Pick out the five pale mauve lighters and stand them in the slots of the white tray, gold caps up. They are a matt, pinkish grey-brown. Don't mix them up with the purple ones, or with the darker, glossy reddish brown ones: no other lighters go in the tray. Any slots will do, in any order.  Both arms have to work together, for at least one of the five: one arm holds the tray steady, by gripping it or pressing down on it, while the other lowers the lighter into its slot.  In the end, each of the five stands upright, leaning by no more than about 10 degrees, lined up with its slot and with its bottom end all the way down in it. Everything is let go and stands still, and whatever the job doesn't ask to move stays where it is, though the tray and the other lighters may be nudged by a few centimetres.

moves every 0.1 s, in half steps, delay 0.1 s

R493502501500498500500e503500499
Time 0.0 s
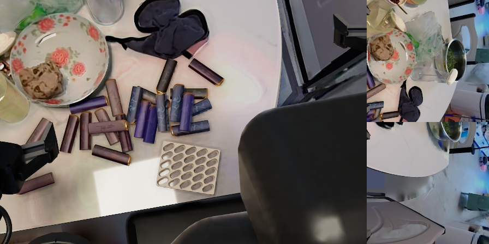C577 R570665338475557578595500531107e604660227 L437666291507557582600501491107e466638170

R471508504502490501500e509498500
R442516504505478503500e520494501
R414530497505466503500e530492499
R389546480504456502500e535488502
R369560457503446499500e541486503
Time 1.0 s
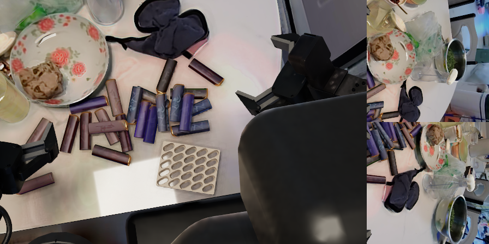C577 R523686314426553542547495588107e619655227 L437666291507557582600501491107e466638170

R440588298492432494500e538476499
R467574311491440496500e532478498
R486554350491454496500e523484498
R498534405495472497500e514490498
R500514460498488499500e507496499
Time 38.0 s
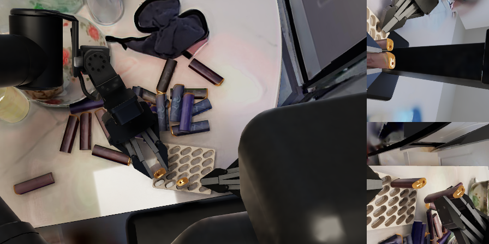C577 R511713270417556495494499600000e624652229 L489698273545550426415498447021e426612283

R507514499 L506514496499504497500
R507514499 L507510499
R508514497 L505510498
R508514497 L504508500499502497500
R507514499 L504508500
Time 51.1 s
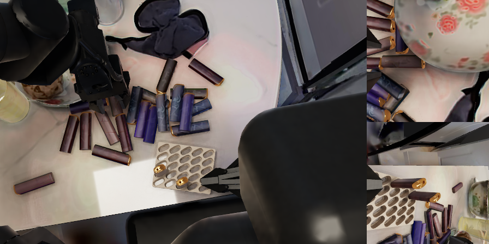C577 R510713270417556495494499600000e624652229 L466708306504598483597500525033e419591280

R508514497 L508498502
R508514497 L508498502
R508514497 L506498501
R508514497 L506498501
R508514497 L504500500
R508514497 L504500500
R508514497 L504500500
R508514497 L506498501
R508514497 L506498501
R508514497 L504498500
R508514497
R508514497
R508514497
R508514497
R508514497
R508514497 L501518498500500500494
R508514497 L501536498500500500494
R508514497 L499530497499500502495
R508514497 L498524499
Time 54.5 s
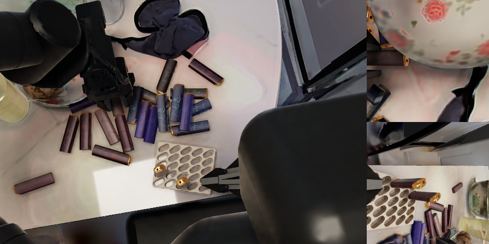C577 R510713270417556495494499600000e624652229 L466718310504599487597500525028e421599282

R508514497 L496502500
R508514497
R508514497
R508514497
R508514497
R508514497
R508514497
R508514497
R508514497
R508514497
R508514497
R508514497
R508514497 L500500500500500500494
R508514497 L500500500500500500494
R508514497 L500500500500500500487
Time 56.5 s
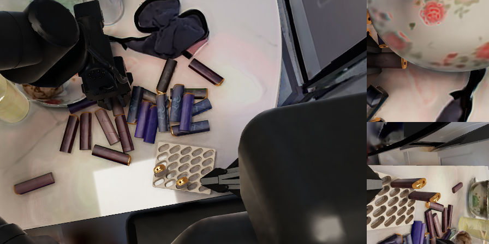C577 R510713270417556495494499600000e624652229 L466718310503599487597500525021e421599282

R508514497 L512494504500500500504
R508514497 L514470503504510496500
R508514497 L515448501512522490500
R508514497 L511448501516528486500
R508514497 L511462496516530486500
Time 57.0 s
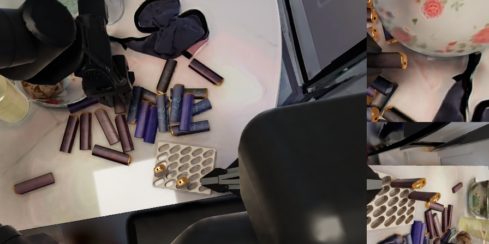C577 R510713270417556495494499600000e624652229 L468712310507599491599495515021e418596280

R508514497 L514472494514532485500
R508514497 L516474495515532483500
R508514497 L516476495515532483500
R508514497 L516480490514532485500
R508514497 L519482489513532484500
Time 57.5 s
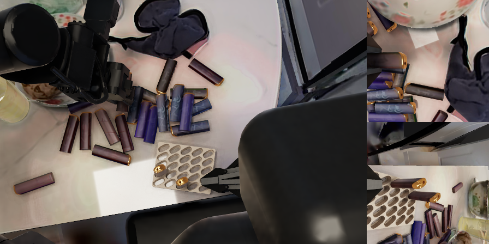C577 R510713270417556495494499600000e624652229 L471705309520598501597480484021e413592274

R508514497 L521482490511532483500
R508514497 L522484491512532481500
R508514497 L523484489512532481500
R508514497 L522486487511532483500
R508514497 L524486487511534483500
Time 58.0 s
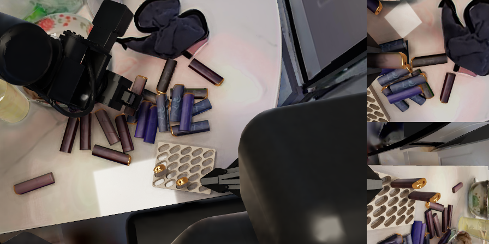C577 R510713270417556495494499600000e624652229 L477702306537593503583469454021e410591269

R508514497 L527488487509534482500
R508514497 L527488487509532482500
R508514497 L527490487508532484500
R508514497 L530490486508534484500
R508514497 L532492485509534482500
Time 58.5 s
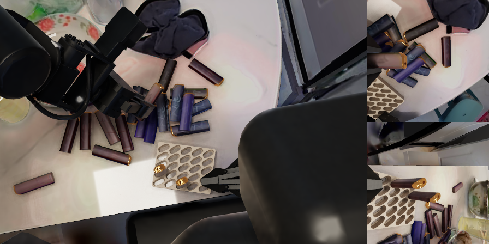C577 R510713270417556495494499600000e624652229 L483699303551586497560462429021e409591268

R508514497 L534494481506536483500
R508514497 L532494480506536483500
R508514497 L530494484508534484500e506514510
R508514497 L529498483505534485500
R508514497 L532496485506536483500
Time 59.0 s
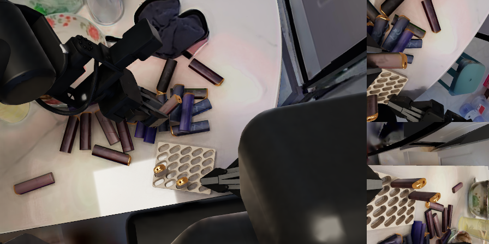C577 R510713270417556495494499600000e624652229 L490697298560578485528461413021e411593270

R508514497 L533496487508536484500
R508514497 L532498485508534484500
R508514497 L532498485506536483500
R508514497 L530500484506536483500
R508514497 L530500486506534483500
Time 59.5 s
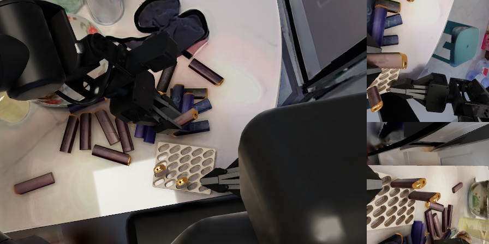C577 R510713270417556495494499600000e624652229 L497697294564570469493465407021e414597275

R508514497 L528500485506534483500
R508514497 L529502487507536481500
R508514497 L529502487507536481500
R508514497 L527504487504534482500
R508514497 L527504487504534482500
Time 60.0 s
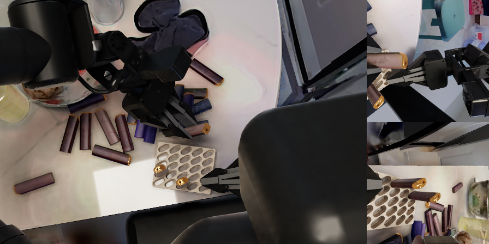C577 R510713270417556495494499600000e624652229 L503697290562562453460474412021e421603281

R508514497 L527508487505536480500
R508514497 L526508488504536479500
R508514497 L524510487503534481500
R508514497 L524512487503534481500
R508514497 L524514487504534479500
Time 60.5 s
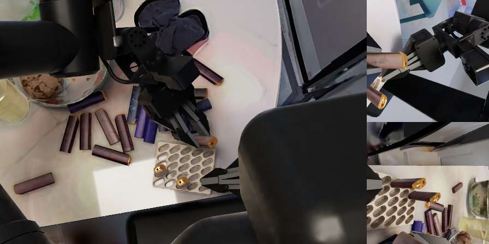C577 R510713270417556495494499600000e624652229 L508699287554554436431486429021e430612286

R508514497 L524518487502532479500
R508514497 L517512493500520487500
R508514497 L513514496501510494500
R508514497 L511512496501508494500
R508514497 L513514493501510494500
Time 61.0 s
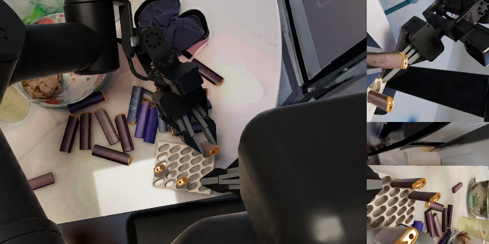C577 R510713270417556495494499600000e624652229 L511702285547549427417495444021e440622289

R508514497 L512512495500508496500
R508514497 L511508496500506496500
R508514497 L508506497500506496500
R508514497 L508506497500506496500
R508514497 L511506496500506496500
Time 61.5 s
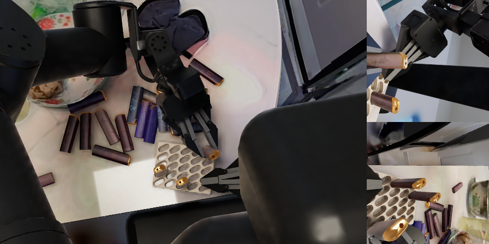C577 R510713270417556495494499600000e624652229 L511705284544548424414498449021e444626288

R508514497 L511504496500504496500
R508514497 L510500498
R508514497 L509498500
R508514497 L509496500
R508514497 L507496499
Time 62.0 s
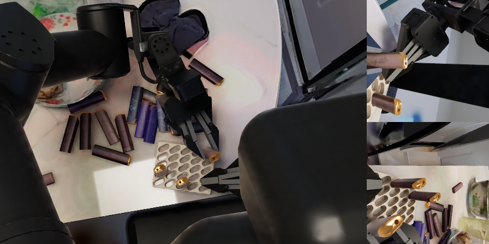C577 R510713270417556495494499600000e624652229 L512707283543547423413499451021e446628288

R508514497 L506496501
R508514497 L506496501
R508514497 L506496501
R508514497 L507496499
R508514497 L507496499
R508514497 L506498501
R508514497 L506498501
R508514497 L505498498
R508514497 L505496498
R508514497 L504496500
R508514497
R508514497
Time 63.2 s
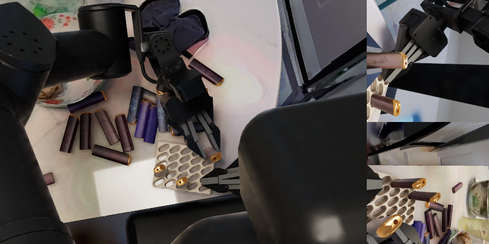C577 R510713270417556495494499600000e624652229 L513706283543547423413499451021e447629288

R508514497
R508514497
R508514497
R508514497
R508514497
R508514497
R508514497
R508514497 L501508498498504499500
R508514497 L500514500497506501500
R508514497 L502518496
R508514497 L501512498
R508514497 L499510497
R508514497 L499510497
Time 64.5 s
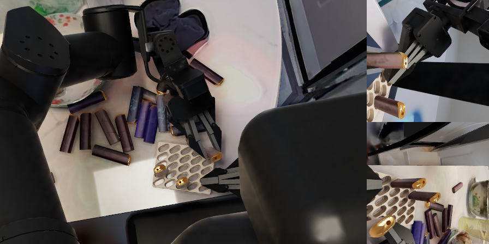C577 R510713270417556495494499600000e624652229 L513709283541547422412499453021e450632288

R508514497 L500508496
R508514497 L500506496496502500500
R508514497 L501506494494502499500
R508514497 L503506495491500496500e513532479
R508514497 L500504496489500495500e514538476
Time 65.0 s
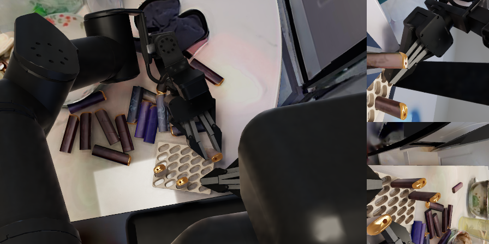C577 R510713270417556495494499600000e624652229 L513710283541544420411498454021e452634287

R508514497 L502504496493498496500
R508514497 L502504496
R508514497
R508514497
R508514497
R508514497
R508514497
R508514497
R508514497
R508514497
R508514497
R508514497
R508514497
R508514497 L496502503504500500508
R508514497 L494502508508500502500
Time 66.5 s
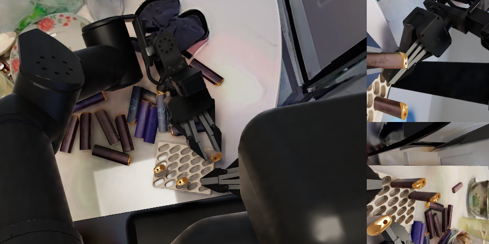C577 R510713270417556495494499600000e624652229 L513710283542540419411498454021e454638284

R510514498 L495500511507500504500
R510514498 L493502514507498504500
R508514497 L490504515507498504500
R508514497 L490502515505496503500
R508514497 L492504512
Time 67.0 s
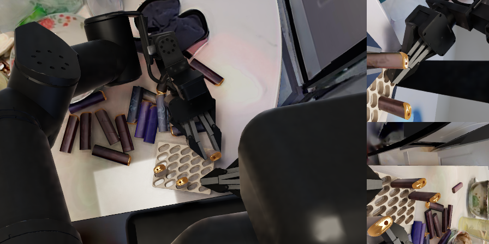C577 R510713270417556495494499600000e624652229 L513711283540545420411499455021e453637285

R508514497 L493506510
R508514497 L494506508
R508514497 L497502505
R508514497 L499500506
R508514497 L502498505
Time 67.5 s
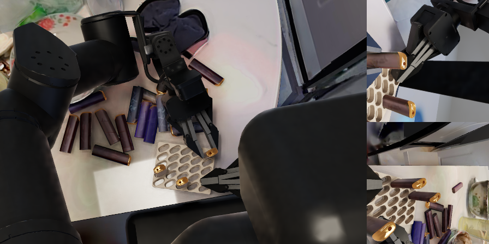C577 R510713270417556495494499600000e624652229 L512712284540546421411499454021e453637285

R508514497 L502498505
R508514497 L502496505e496504496
R508514497 L502496505e496504496
R508514497 L502496505
R508514497 L500498504
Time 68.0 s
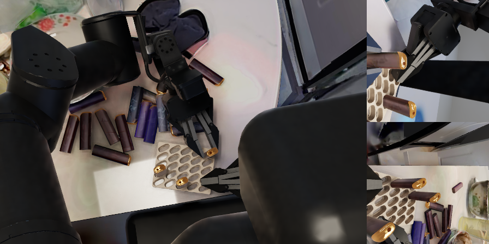C577 R510713270417556495494499600000e624652229 L512712284540546421411499455021e453638285

R508514497 L498498504
R508514497 L498498504
R508514497 L498498504
R508514497 L498498504
R508514497 L498498504
R508514497 L498498504
R508514497 L498498504
R508514497 L500498504
R508514497 L500500504
R508514497
R508514497
R508514497
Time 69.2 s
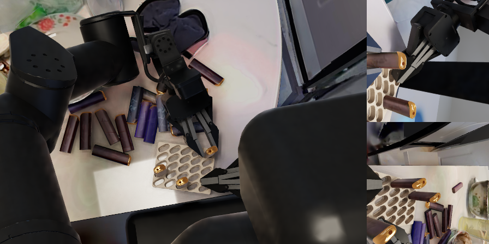C577 R510713270417556495494499600000e624652229 L512712285541546421411499454021e452638284

R508514497
R508514497
R508514497
R508514497
R508514497 L501498498500502500514
R508514497 L501498498500502500513
R508514497 L503500499500500500510
R508514497
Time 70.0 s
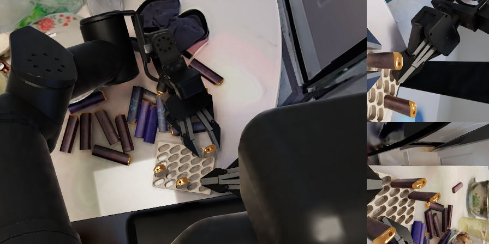C577 R510713270417556495494499600000e624652229 L512712285541546421411499454032e452637285

R508514497
R508514497
R508514497
R508514497
R508514497
R508514497
R508514497
R508514497
R508514497
R508514497
R508514497
R508514497
R508514497
R508514497
R508514497
R508514497
R508514497 L493470510501494503500
R508514497 L487440521503490508500
R508514497 L476436526504478513500
R508514497 L479448519504470518500
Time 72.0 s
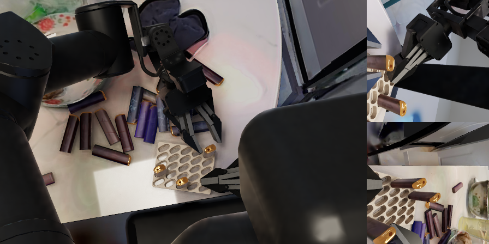C577 R510713270417556495494499600000e624652229 L512705287544549424415496448033e444630286

R508514497 L477464511504468520500
R508514497 L482470509504468520500
R508514497 L479480505504468520500
R508514497 L480482504502466519500
R508514497 L480486504500466518500
